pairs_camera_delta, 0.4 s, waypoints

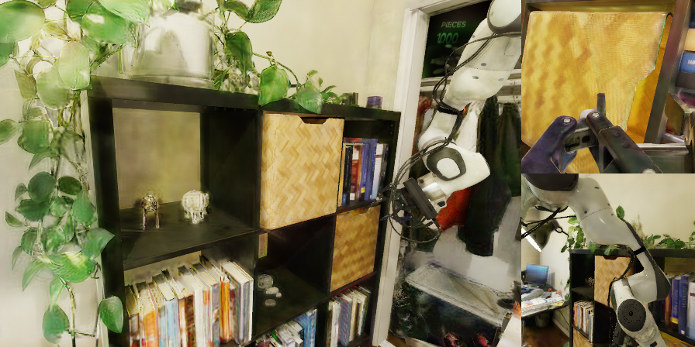R 435 139 956, -65 50 57, -47 -86 21, 59. Camera 646, 3 -98 -18

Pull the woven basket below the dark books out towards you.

position x=+11 y=+24 z=+40 rotation rx=+4.3 ry=+7.1 rz=+8.8 grip=-1
